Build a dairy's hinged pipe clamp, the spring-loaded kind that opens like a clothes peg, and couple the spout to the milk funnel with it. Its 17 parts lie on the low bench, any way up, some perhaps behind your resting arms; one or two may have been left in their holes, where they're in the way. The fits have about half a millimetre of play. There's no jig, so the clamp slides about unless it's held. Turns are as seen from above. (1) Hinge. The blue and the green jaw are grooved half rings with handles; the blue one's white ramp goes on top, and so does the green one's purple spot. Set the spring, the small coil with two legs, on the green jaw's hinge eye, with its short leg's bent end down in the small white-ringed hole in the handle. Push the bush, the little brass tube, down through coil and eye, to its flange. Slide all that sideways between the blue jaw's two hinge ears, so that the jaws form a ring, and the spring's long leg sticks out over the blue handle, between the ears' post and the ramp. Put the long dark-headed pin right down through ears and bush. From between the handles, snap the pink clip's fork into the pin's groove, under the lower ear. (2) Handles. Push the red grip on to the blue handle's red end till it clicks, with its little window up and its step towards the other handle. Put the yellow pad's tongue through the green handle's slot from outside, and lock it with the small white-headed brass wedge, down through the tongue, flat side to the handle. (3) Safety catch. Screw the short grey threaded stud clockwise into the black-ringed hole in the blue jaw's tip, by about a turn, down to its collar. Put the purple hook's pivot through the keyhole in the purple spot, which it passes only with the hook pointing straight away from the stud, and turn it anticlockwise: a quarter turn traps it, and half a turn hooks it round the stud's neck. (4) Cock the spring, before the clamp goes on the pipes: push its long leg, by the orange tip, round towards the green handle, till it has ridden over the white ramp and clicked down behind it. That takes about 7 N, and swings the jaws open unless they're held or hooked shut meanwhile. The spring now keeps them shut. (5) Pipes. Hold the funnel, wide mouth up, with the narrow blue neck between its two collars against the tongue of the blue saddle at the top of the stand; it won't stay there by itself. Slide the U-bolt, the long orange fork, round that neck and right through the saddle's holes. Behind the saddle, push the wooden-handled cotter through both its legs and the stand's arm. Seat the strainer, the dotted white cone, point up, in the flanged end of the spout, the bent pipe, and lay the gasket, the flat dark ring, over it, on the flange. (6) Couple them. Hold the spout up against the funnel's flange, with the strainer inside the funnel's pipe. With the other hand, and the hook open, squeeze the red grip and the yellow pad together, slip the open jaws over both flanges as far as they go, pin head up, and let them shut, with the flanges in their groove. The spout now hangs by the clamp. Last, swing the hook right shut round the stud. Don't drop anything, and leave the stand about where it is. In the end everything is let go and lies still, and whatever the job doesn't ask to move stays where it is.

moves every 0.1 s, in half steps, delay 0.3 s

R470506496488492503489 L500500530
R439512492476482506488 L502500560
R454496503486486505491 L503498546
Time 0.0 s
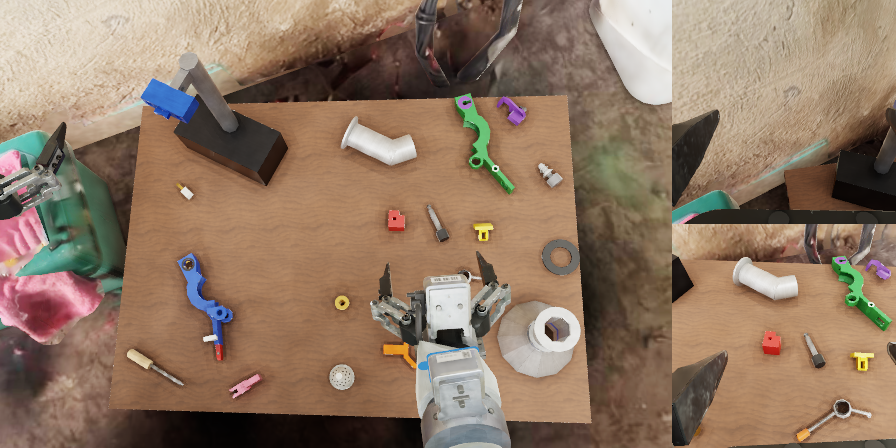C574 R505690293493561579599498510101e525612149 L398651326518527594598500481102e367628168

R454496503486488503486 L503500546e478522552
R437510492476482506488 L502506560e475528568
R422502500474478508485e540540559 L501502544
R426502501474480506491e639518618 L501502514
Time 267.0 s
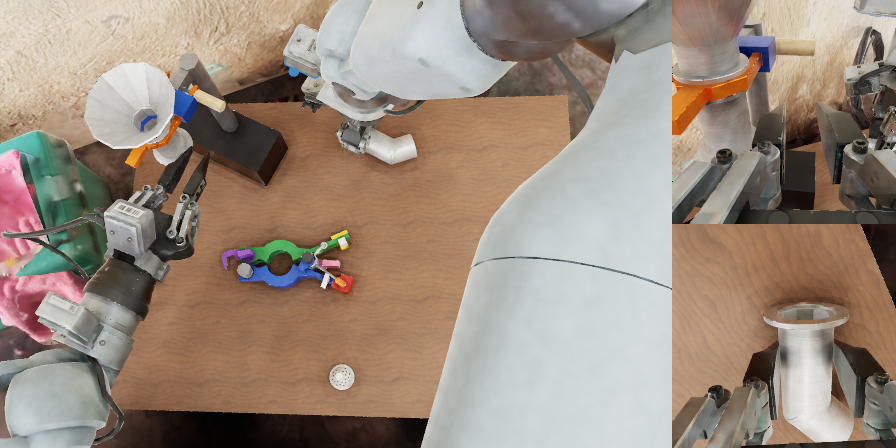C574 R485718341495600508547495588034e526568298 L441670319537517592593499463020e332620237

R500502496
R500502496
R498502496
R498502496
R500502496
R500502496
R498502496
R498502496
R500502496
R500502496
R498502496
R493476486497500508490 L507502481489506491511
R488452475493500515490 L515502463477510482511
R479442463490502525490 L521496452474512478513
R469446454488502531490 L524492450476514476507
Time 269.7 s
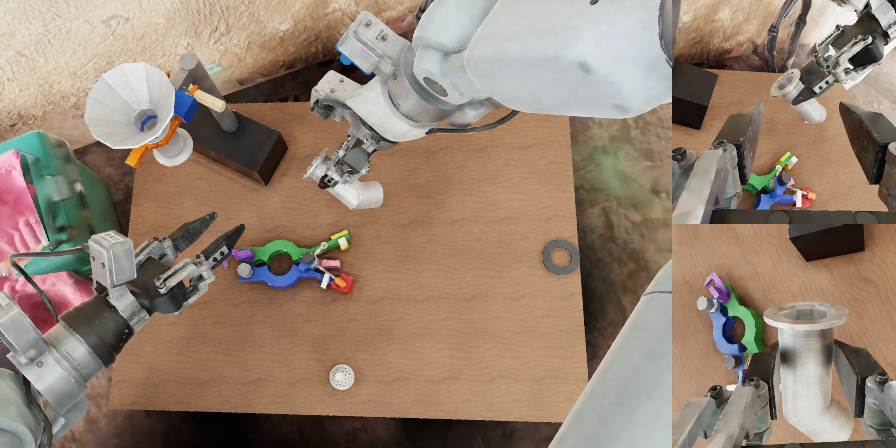C574 R472694317443582488540540582034e552559285 L451671296565535567573445459051e321606234

R483474465489502521490 L510498473485508489500
R481474465489502519490e526522476 L512496473485508489500
R471456454488500529490e532528470 L517498459477510482500
R481470465491500521490 L510496471485506487500e495494488
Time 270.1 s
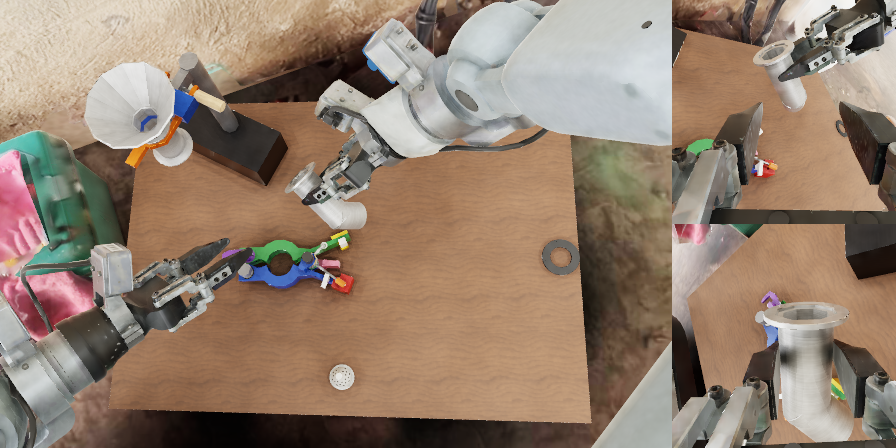C574 R468687310431571483534551579034e558562280 L454671290572537559565433463051e319603234

R482474469491500519490 L513502487491504493500
R478466468490500523490 L517504491491504493500
R481472465489502521490 L518506493491504493500
R489486481495502512490 L510504497496502496500
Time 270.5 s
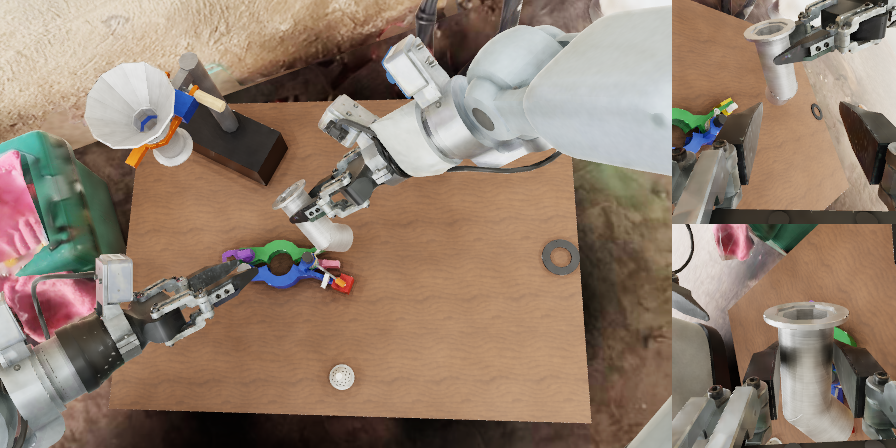C574 R464681304422559479526560576034e561565277 L456671285577537552558425468051e318603233

R489486485495500510490
R489480483495500512490
R491484485495502510490
R491488487495500508490
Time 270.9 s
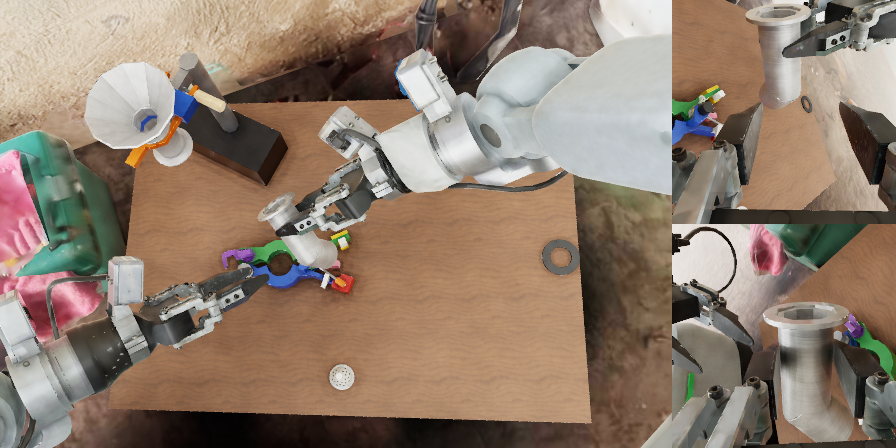C574 R461677298416549477519567572034e563567275 L459672284579536549555422470051e319604233

R489486487497500508490
R491488489497500508490e507514489
R493488488497500508490
R493490488497500508490
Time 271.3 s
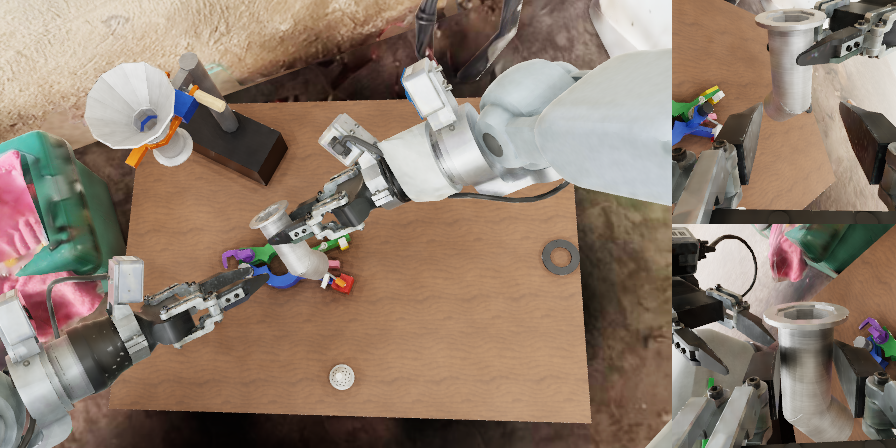C574 R460674296413543476515570570034e564569274 L459672284579536550555422470051e319604233

R495492492
R496496498
R496496500
R496496500
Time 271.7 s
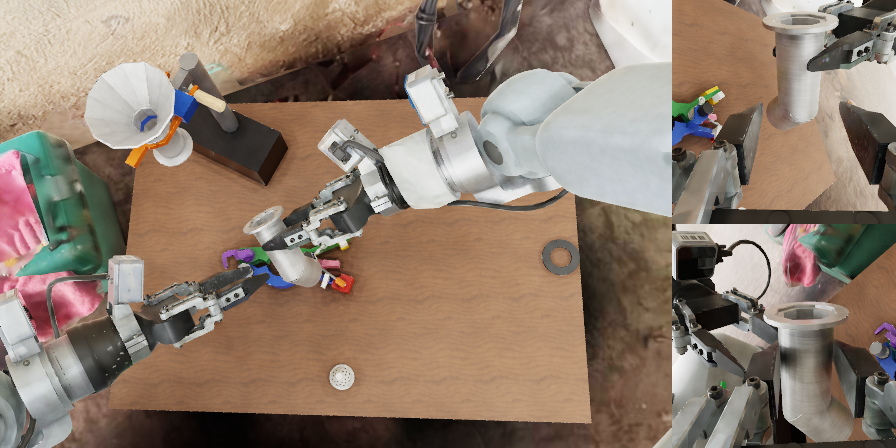C574 R459673294411539475512572569034e564571273 L459672284579536550555422470051e319604233

R498496498
R498496498
R496496498
R496498500
hold
R498498500
R498496500
R496496500
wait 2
L515506509
L525510516500500498500
L525510518
L517510513502500500500
L513510511
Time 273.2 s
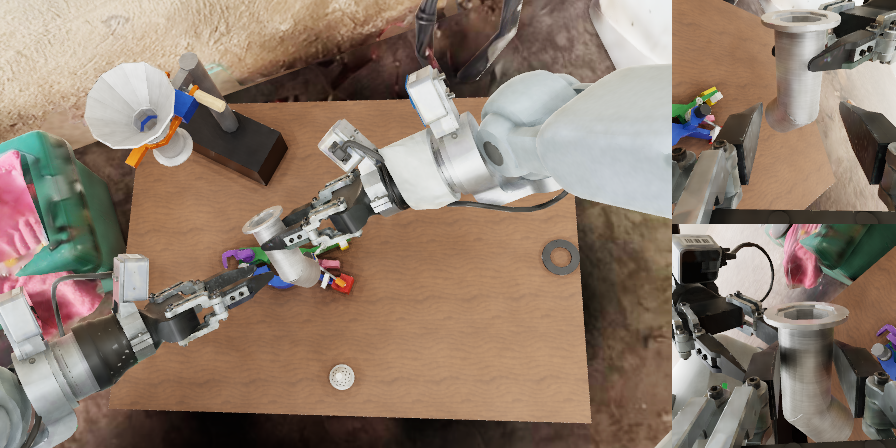C574 R459673294411538475512572569034e564571273 L462672286580535549554422469051e321607234

L511510509
L511508509
L511506507
L511508507
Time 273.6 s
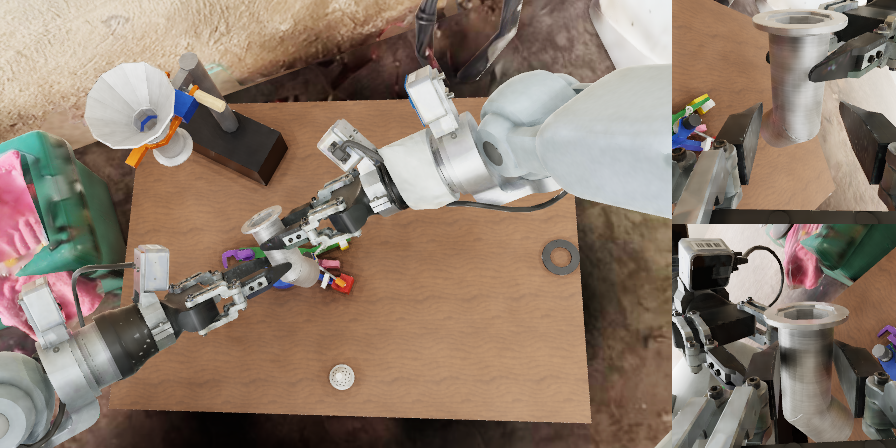C574 R459673294411538475512572569034e564571273 L465674288580534550554422468051e324610236

L509506507
L504504506
L502504504
L500504502
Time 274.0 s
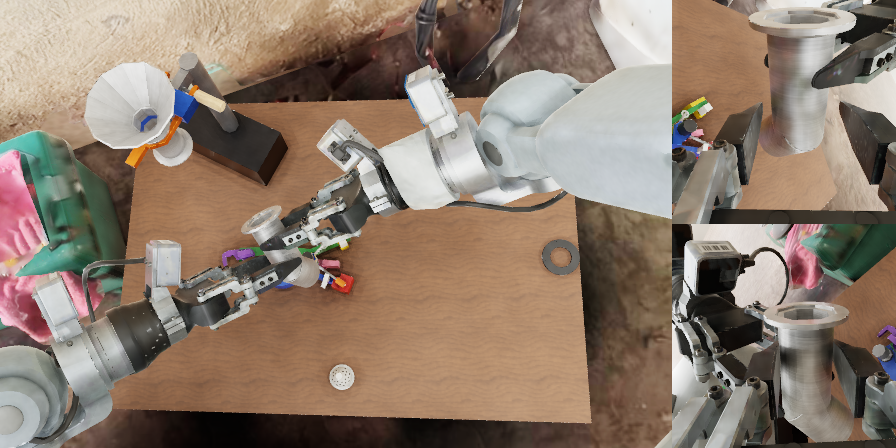C574 R459673294411538475512572569034e564571273 L467675289580534550554422468051e325612237

hold
L500502500500500500469
L500502500500500500469
L500500500498500500479
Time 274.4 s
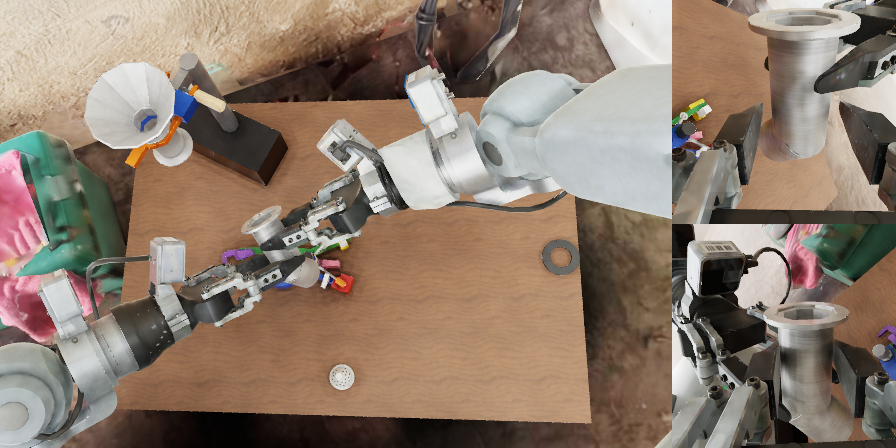C574 R459673294411538475512572568034e564571273 L468675290580534550554422468046e326613237

L500500500498500500487
L500500500500500500487
L500500500500500500487
hold
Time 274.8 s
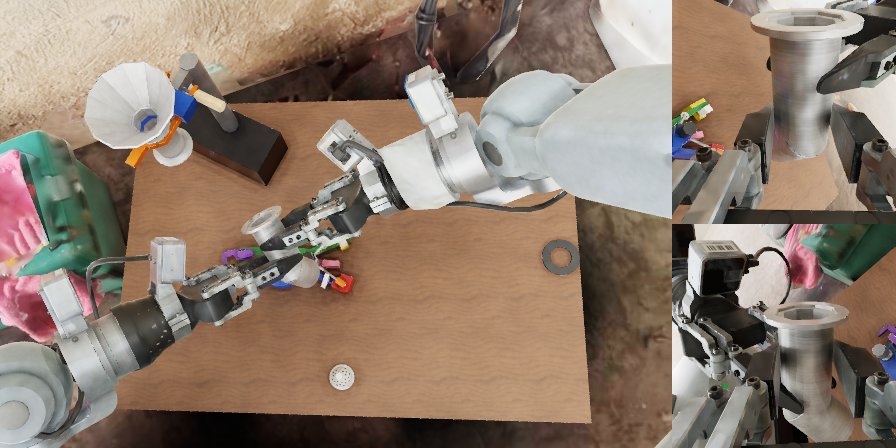C574 R459673294411538475512572568034e564571273 L468675290580535549554422469034e326613237

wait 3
R500500500500500500514
R500500500500500500509
R502500498500500500506
R502502500
hold
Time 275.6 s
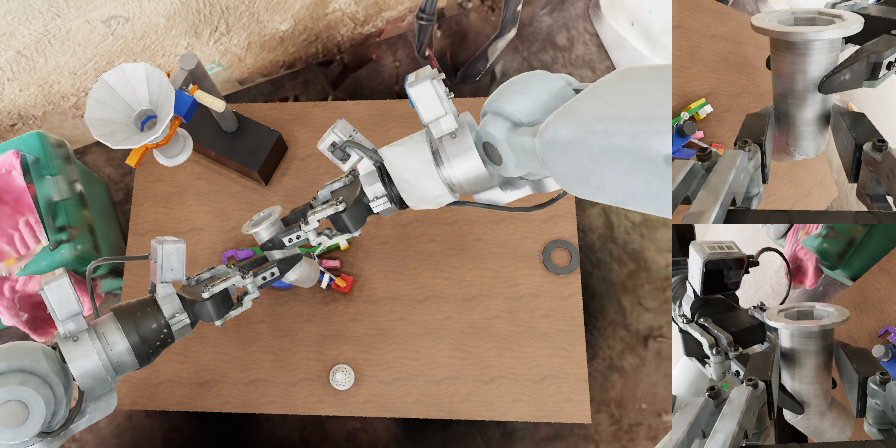C574 R458672294411538475512572569042e564571273 L468675290580535549554422469034e326613237

R504504500
R514498503
R525494506
R527494510
R519500507
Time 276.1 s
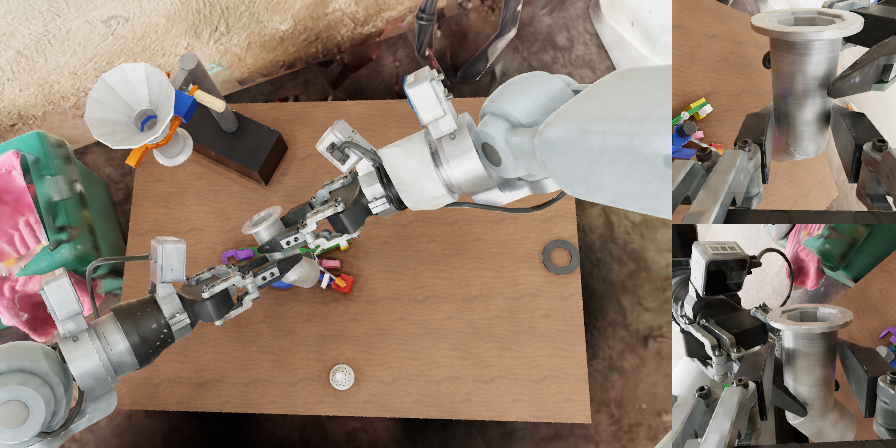C574 R459671294411537475511572568043e565571272 L468675290580535549554422469034e326613237

R516500505
R518500505
R521500507
R521500507
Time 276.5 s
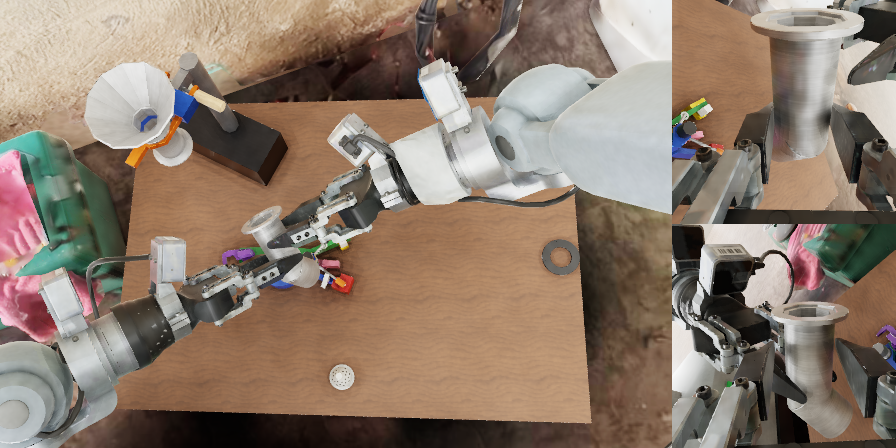C574 R462670294411537475511572568043e566570271 L468675290580535549554422469034e326613237

R520498505
R516500505
R510502503
R506504502
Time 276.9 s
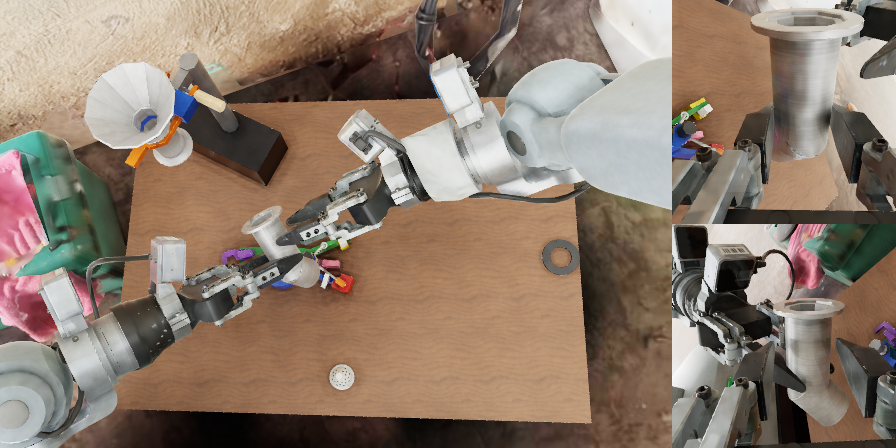C574 R465669295411537475511572569043e567569271 L468675290580535549554422469034e326613237

R506504502
R506504502
R504502502
hold
hold
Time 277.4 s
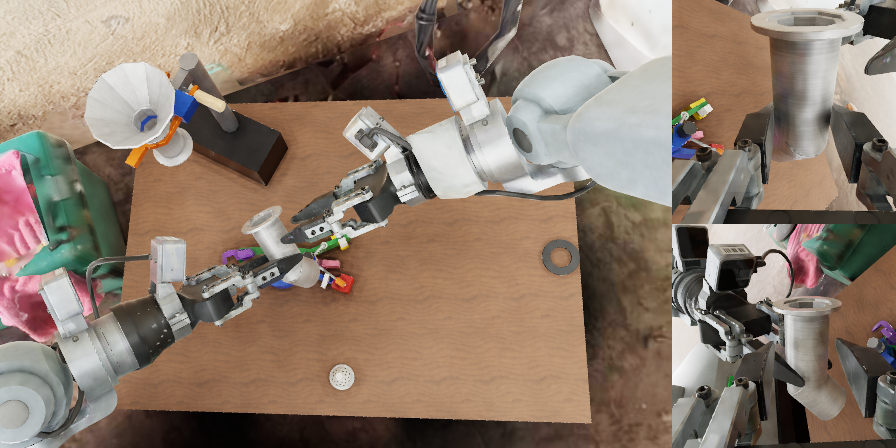C574 R465669296411538475511572568043e567569270 L468675290580535549554422469034e326613237

hold
R508522477512498495500 L511512513514504505490
R515540455525498490500 L524524524527508510490
R507526459518498495500 L518522521519506509490
R505520458518496497500 L518524523519506509490
R506532445526494494500 L523526534529508512490
